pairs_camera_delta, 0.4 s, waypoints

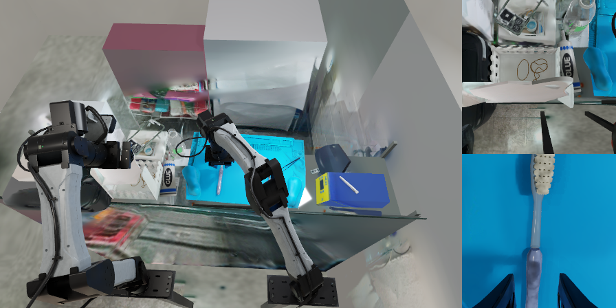R -37 41 1021, 2 51 86, 100 0 -2, 33. L -318 6 739, 2 6 100, 100 1 -2, 97. Camera 938, -1 -53 -85

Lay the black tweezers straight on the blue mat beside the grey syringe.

R: position x=+126 y=-23 z=-24 rotation rx=+1.0 ry=-5.4 rz=-25.7 grip=+1 | L: position x=+0 y=+0 z=+0 grip=+1
